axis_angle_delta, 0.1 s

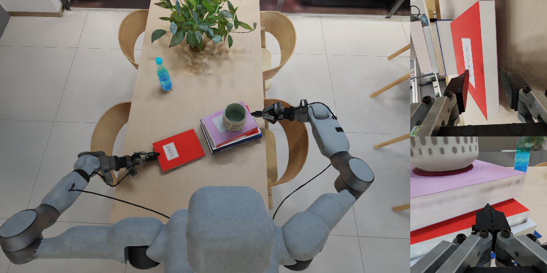R 558 -153 96, 7 98 -17, 100 -7 -1, 0. L 369 282 32, 34 -85 -41, -15 39 -91, 36. Camera 5 33 1141, 39 2 -92, 2 -100 -1

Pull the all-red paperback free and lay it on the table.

right position: 1.2 -2.8 0.2; rotation: -0.09 -0.01 -1.00 5.1
left position: -0.9 2.8 1.2; rotation: -0.46 -0.24 0.86 2.3; gripper: 4.6
